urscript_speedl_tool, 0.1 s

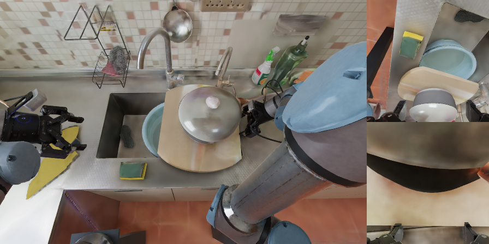R 268 740 386, -47 88 3, 7 0 100, 86. L -289 487 227, 66 71 23, -33 0 94, 88. Camera 748, 1 88 48, 100 -1 0

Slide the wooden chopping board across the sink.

speedl(in_tool([0.003, -0.002, -0.003, 0.00, 0.00, 0.00]), a=5) # right
rq_move(7) # right
speedl(in_tool([0.000, 0.000, 0.000, 0.00, 0.00, 0.00]), a=5) # left
rq_move(0) # left
